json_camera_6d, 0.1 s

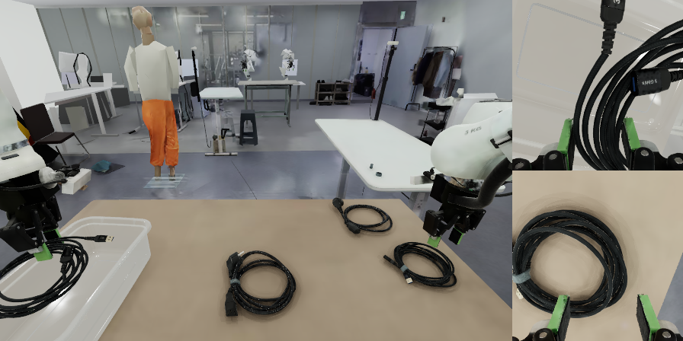R 476 180 606, 0 90 43, 98 -8 17, 55. L -422 159 490, 13 92 37, 28 33 -90, 39. Camera 507, 0 -90 -43
{"right": {"position": [0.476, 0.180, 0.606], "rotation": [-0.184, -0.420, 0.889, 0.983, -0.082, 0.165], "gripper": 0.055}, "left": {"position": [-0.422, 0.159, 0.490], "rotation": [0.953, -0.220, 0.210, 0.275, 0.329, -0.903], "gripper": 0.039}}

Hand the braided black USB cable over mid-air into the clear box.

{"right": {"position": [0.485, 0.182, 0.610], "rotation": [-0.198, -0.423, 0.884, 0.980, -0.084, 0.179], "gripper": 0.056}, "left": {"position": [-0.427, 0.160, 0.488], "rotation": [0.957, -0.214, 0.197, 0.261, 0.330, -0.907], "gripper": 0.000}}
